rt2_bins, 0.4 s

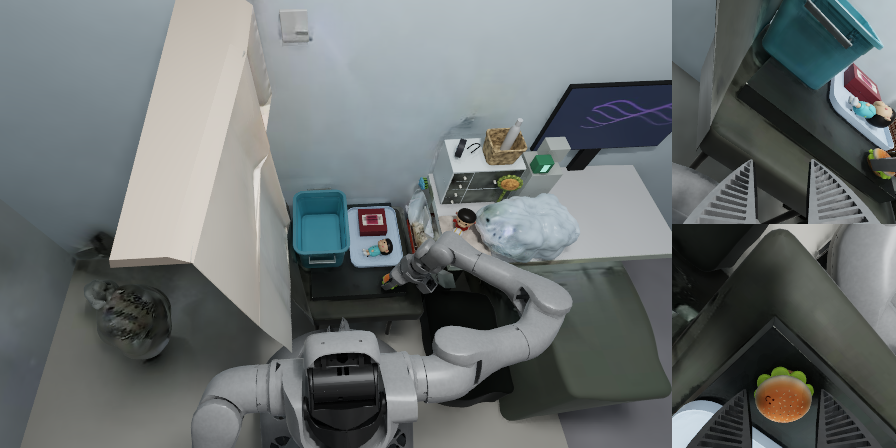R 426 -212 29, 21 22 -95, -72 69 0, 66. L 263 -11 42, 81 -12 -58, 29 -78 56, 49. Camera -128 21 1352, 52 -3 -86, -5 -100 1

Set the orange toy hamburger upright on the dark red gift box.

0 128 128 128 129 128 127 158 128 128 128 128 128 128 148
